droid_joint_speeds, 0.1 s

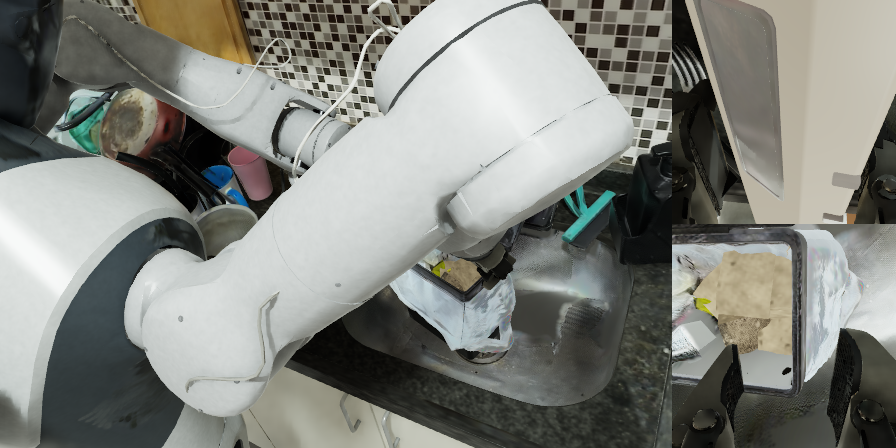R joints 82 -47 -106 -131 74 17 -2, 358 -345 87, 45 5 -89, -36 -91 -23, 47. L joints 145 111 -135 -75 -89 48 -40, 332 -68 48, -6 15 -99, -13 -98 -14, 62. Camera -171 -520 731, 57 46 -68, 45 -87 -21

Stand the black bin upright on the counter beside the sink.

[0.00, 0.00, 0.00, 0.00, 0.00, 0.00, 0.00, 0.62, 0.00, 0.00, 0.00, 0.01, -0.02, 0.00, 0.01, 0.81]
